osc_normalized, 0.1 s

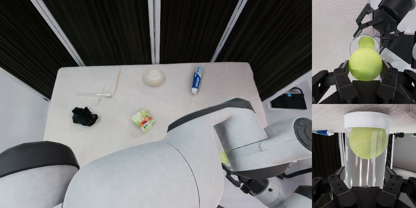R 275 -301 103, 63 77 0, -77 63 0, 72. L 281 -278 217, 1 0 -100, -100 4 -1, 59. Camera 181 11 858, 38 3 -92, 10 -100 1

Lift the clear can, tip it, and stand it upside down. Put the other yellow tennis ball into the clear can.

[0.000, -0.003, 0.000, 0.000, 0.000, 0.000, 0.25, 0.000, -0.002, -0.001, 0.000, 0.000, 0.000, 0.55]
